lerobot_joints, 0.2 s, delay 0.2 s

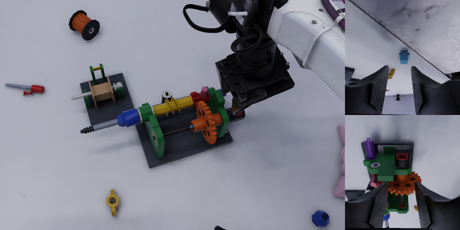R joints 27 114 107 -85 14 99, 333 -136 156, 8 -23 -97, -94 -33 0, 41. L joints -89 113 80 -64 -8 39, 54 6 53, 14 14 -98, -78 62 -2, 35. Camera 3 12 706, 47 -5 -88, -1 -100 5
{"right_j1.pos": 27.3, "right_j2.pos": 113.6, "right_j3.pos": 106.9, "right_j4.pos": -85.3, "right_j5.pos": 13.5, "right_j6.pos": 98.5, "right_grip.pos": 46, "left_j1.pos": -89.1, "left_j2.pos": 113.3, "left_j3.pos": 79.6, "left_j4.pos": -64.5, "left_j5.pos": -8.0, "left_j6.pos": 38.9, "left_grip.pos": 39}

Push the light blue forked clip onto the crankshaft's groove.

{"right_j1.pos": 27.3, "right_j2.pos": 113.6, "right_j3.pos": 106.9, "right_j4.pos": -85.3, "right_j5.pos": 13.5, "right_j6.pos": 98.5, "right_grip.pos": 46, "left_j1.pos": -89.0, "left_j2.pos": 113.6, "left_j3.pos": 79.8, "left_j4.pos": -68.4, "left_j5.pos": -8.6, "left_j6.pos": 39.8, "left_grip.pos": 40}
